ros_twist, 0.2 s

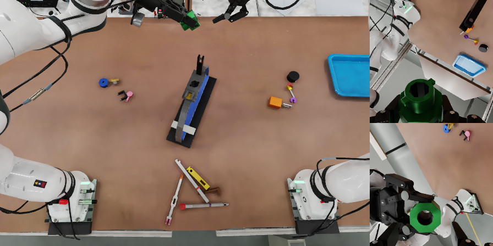R 473 -43 545, -26 86 -44, -43 -51 -75, 69. L 457 9 519, -24 -87 -42, 86 0 -51, 51. Camera -88 36 1046, 36 0 -93, -1 -100 0

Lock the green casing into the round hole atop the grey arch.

right_twist: {linear: {x: -0.015, y: 0.025, z: -0.011}, angular: {x: 0.00, y: 0.00, z: 0.00}}
right_gripper: {position: 0.070}
left_twist: {linear: {x: 0.009, y: -0.005, z: 0.002}, angular: {x: 0.00, y: 0.00, z: 0.00}}
left_gripper: {position: 0.011}
